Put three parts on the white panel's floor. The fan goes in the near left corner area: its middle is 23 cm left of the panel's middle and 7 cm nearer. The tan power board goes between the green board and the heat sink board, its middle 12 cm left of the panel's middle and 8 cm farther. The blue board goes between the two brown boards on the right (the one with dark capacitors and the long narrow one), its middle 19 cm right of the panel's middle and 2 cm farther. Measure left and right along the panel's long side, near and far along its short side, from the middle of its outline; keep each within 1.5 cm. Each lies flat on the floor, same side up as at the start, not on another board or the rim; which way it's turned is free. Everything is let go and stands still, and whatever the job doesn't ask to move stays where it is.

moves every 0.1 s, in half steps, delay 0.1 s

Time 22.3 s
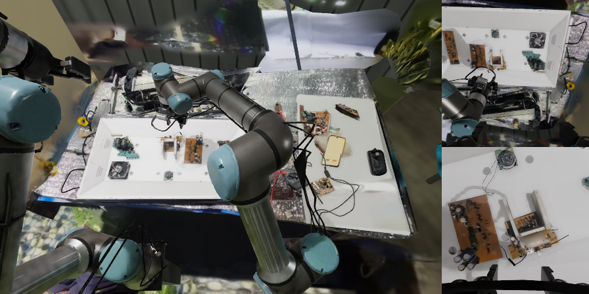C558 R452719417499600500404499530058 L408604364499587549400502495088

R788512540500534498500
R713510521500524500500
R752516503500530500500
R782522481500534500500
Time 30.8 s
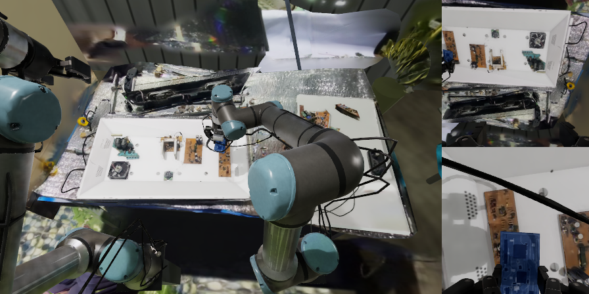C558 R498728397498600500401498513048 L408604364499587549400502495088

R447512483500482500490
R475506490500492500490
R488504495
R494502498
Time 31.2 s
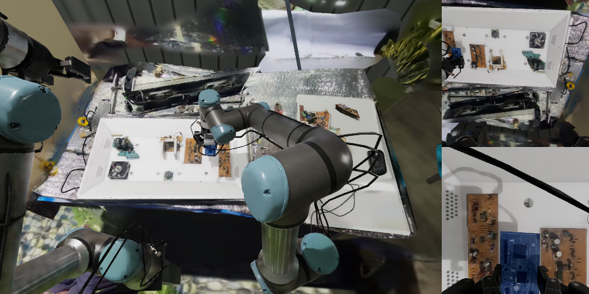C558 R489730394498600500400498502048 L408604364499587549400502495088

hold
hold
hold
hold
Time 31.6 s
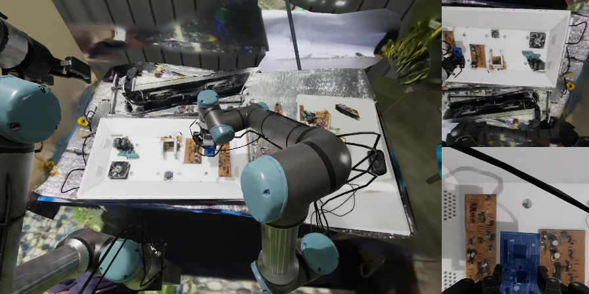C558 R488730394498600500400498502048 L408604364499587549400502495088

hold
R502512502
R500524502
R500532502
R500540500
R500546500
R500546500
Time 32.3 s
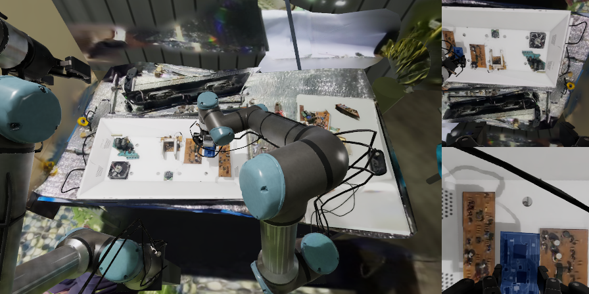C558 R488733394498600500400498502048 L408604364499587549400502495088

R500548500
R500550498
R500546498
R502548498
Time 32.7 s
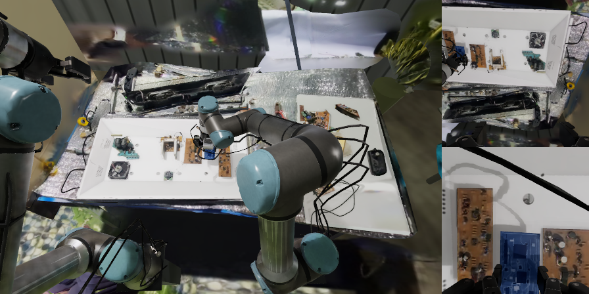C558 R488739395498600500400498502048 L408604364499587549400502495088

R502548498
R502546498
R500540498
R500536498
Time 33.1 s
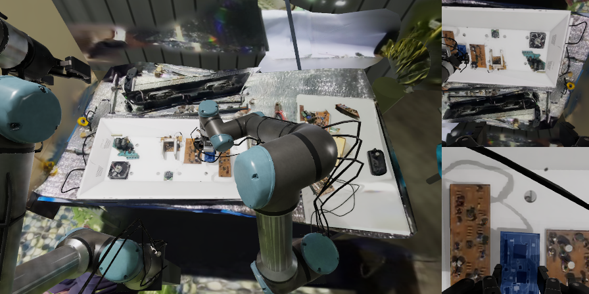C558 R488744395498600500400498502048 L408604364499587549400502495088

R500526498
R502520498
R502514496500500500514
R502510496500500500506
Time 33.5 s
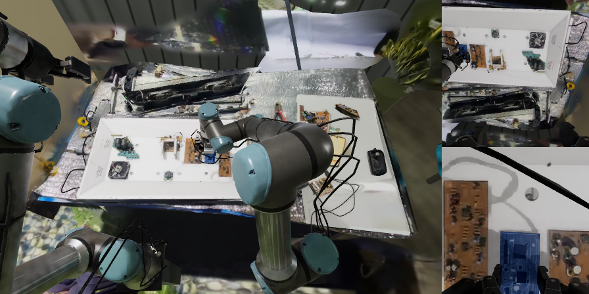C558 R488748395498600500400498502048 L408604364499587549400502495088

R502506498500500500506
R500504498500500500506
hold
hold
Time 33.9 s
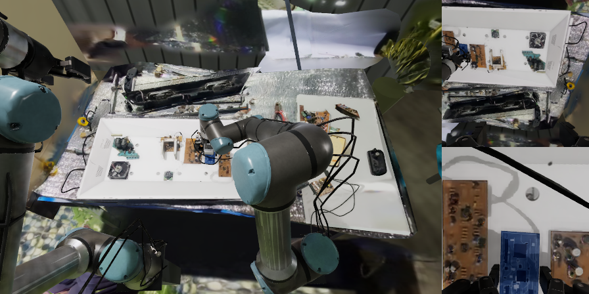C558 R488748395498600500400498502054 L408604364499587549400502495088

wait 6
R500492500
R500484500
R500456500
R500430502
R500400502
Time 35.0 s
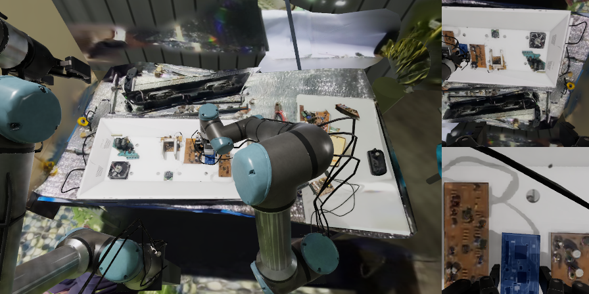C558 R488747394498600500400498502053 L408604364499587549400502495088

R500382502
R518368507500500500534
R537360512500500500534
R543380515500500500534
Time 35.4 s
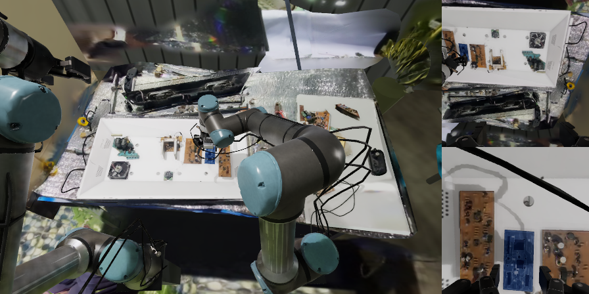C558 R488735394498600499400498502053 L408604364499587549400502495088

R545400515500500500534
R533432510502500500519
R522456507
R512474505
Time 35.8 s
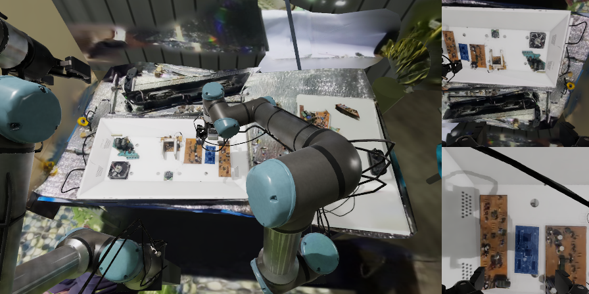C558 R493722395498600499400498502088 L408604364499587549400502495088

R506486504
R504490504
R502494504
R502494504
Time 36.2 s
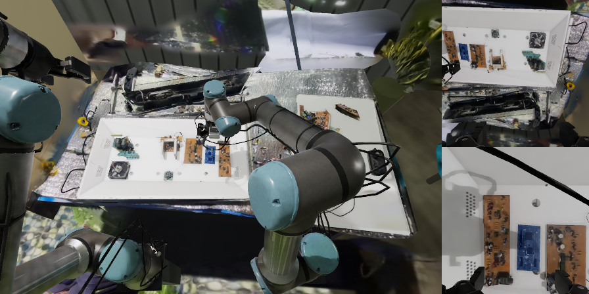C558 R494720396498600500400498502088 L408604364499587549400502495088

R500496502
hold
hold
hold
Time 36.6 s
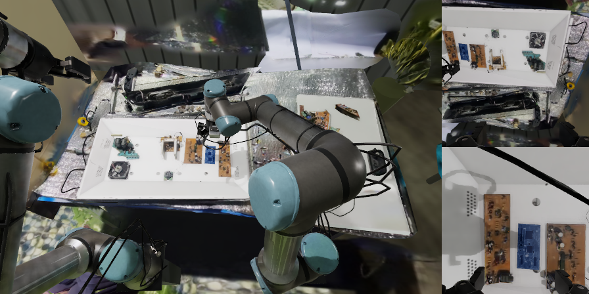C558 R494720396498600500400498502088 L408604364499587549400502495088

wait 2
R512502503498502500500
R541502511498508500500
R591502520498516500500
R649502527500528500500
R707504527500540500500
R759506520500550500500
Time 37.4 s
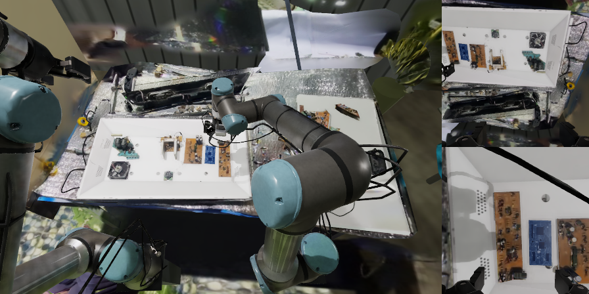C558 R504720398498600500400498508088 L408604364499587549400502495088

R714506511500542500500
R741510495500548500500
R764514472500556500500
R714512471500546500500
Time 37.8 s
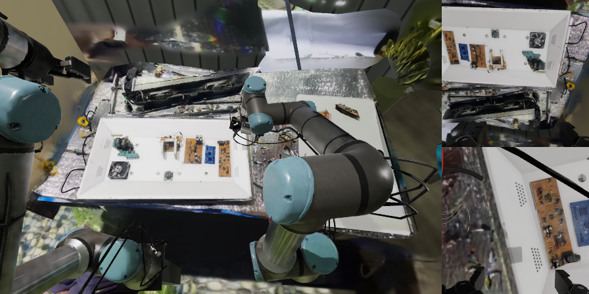C558 R532720401498600500404498527088 L408604364499587549400502495088

R742516447500554498500
R755520419498560498500
R705518428498548498500
R716524401498556500500
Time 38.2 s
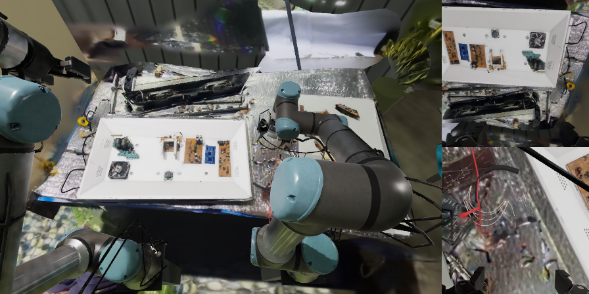C558 R562722395499600501412499548088 L408604364499587549400502495088

R716528379500560500500
R719534353500568500500
R668530378500554500500
R652532367500554500500
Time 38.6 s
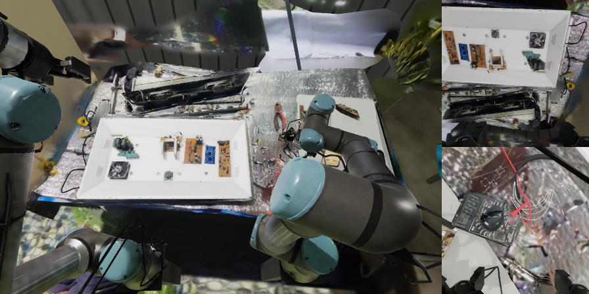C558 R588725382499600501427499568088 L408604364499587549400502495088

R633534364498552500500
R619536359498554500500
R603536364498550500500
R579534381498544500500
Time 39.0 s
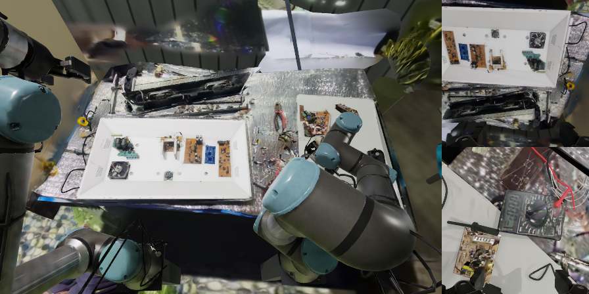C558 R605728366499600500444499583088 L408604364499587549400502495088

R556526409500532500500
R534518440500520500500
R518512465500512500500
R507506482500506500500
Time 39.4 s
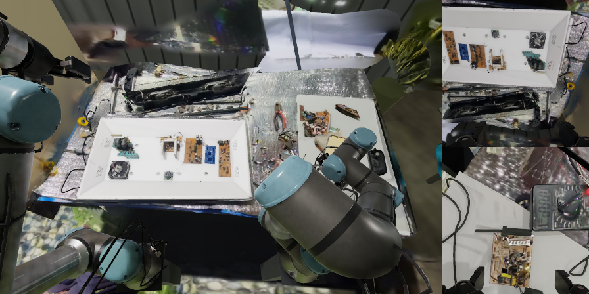C558 R613732355500600500457500590088 L408604364499587549400502495088

R502504492
R500502496
hold
hold
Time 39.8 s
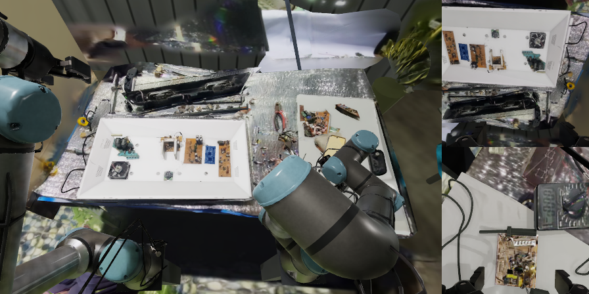C558 R614732353500600500458500591088 L408604364499587549400502495088

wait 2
R502510500500502500491
R504520500500506500491
R506530500500508500491
R506538500500510500490
R506544500500508500500
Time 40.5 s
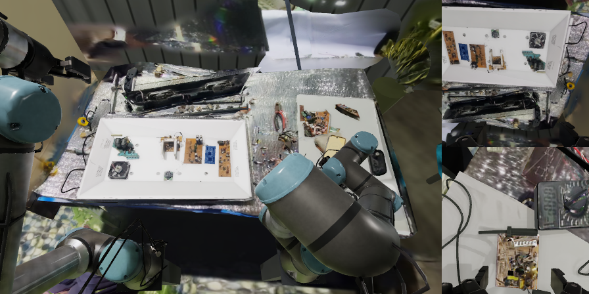C558 R614734353500600500460500592079 L408604364499587549400502495088

R504546500
R502548500
R500550500
R500550500
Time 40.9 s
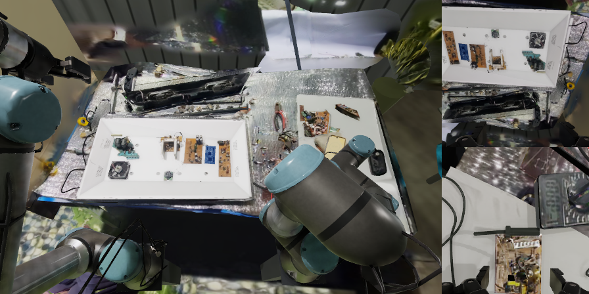C558 R615739353500600500463500593078 L408604364499587549400502495088

R500550500
R500544500
R500538500
R500530500
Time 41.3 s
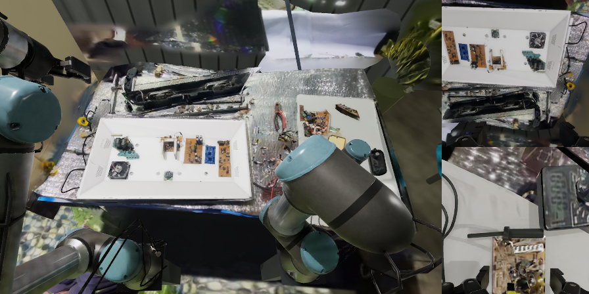C558 R615745353500600500463500593078 L408604364499587549400502495088

R500522500
R500514500
R500510500
R500506500
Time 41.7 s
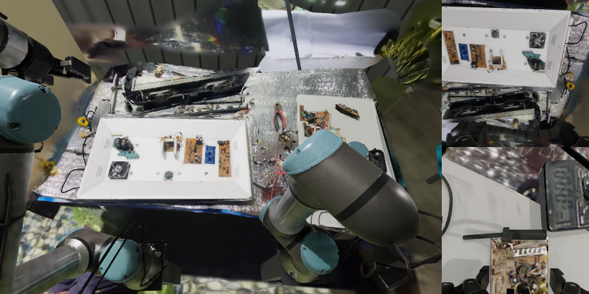C558 R615748353500600500463500593078 L408604364499587549400502495088

hold
R500502500500500500488
R500500500500500500488
R500498500500500500460
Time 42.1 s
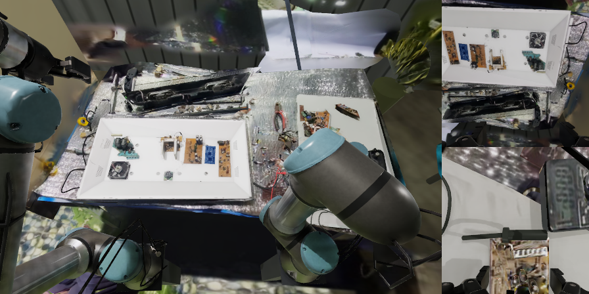C558 R615749353500600500463500593078 L408604364499587549400502495088

R500498500500500500460
R496494500500500500460
R496494500500500500460
R498494500500500500460
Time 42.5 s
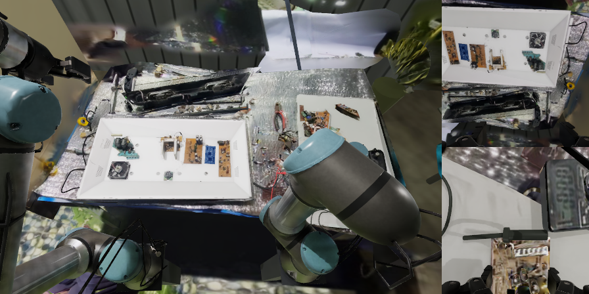C558 R615749353500600500463500593069 L408604364499587549400502495088

R498496500
hold
hold
hold
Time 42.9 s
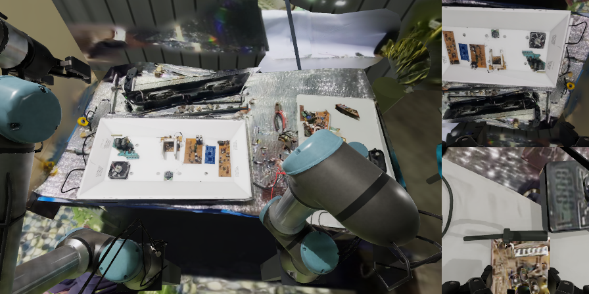C558 R615748353500600500463500593069 L408604364499587549400502495088

R506494496
R515492491
R521494487
R527496484
R521490487
R515482491
